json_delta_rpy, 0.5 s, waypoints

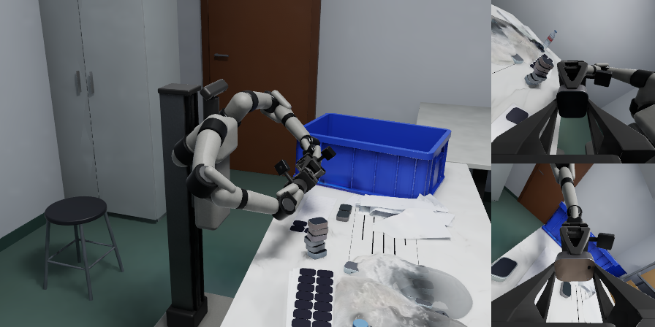R 387 6 192, 0 100 0, 71 0 71, 57. L 388 23 194, 0 -100 -1, -71 -1 71, 46. Base. Camera 745 -1684 871, -31 89 -34, 95 33 0

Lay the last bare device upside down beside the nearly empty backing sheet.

{"right": {"position": {"x": -0.2, "y": 0.1, "z": 0.2}, "grip": 0.92}, "left": {"position": {"x": -0.8, "y": -0.1, "z": -1.0}, "rotation": {"roll": 0.0, "pitch": 0.2, "yaw": 0.0}, "grip": 0.00}}
